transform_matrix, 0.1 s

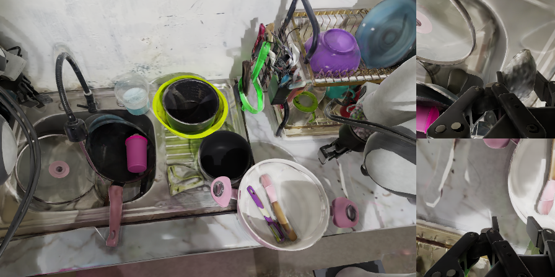R 332 -327 203, 1 0 -100, -26 96 0, 40. L 680 493 63, 5 -14 -99, 93 37 0, 39. Camera 117 53 809, 44 -11 -89, -13 -99 6
right matrix: -0.965 -0.263 0.013 0.332 -0.263 0.965 0.000 -0.327 -0.013 -0.003 -1.000 0.203; gripper: 0.040
left matrix: -0.366 0.929 0.052 0.680 0.918 0.369 -0.142 0.493 -0.151 -0.004 -0.988 0.063; gripper: 0.039

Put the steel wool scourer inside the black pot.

right matrix: -0.965 -0.264 0.013 0.332 -0.264 0.965 0.001 -0.326 -0.013 -0.002 -1.000 0.203
left matrix: -0.402 0.914 0.059 0.668 0.903 0.407 -0.140 0.493 -0.152 -0.003 -0.988 0.069; gripper: 0.000
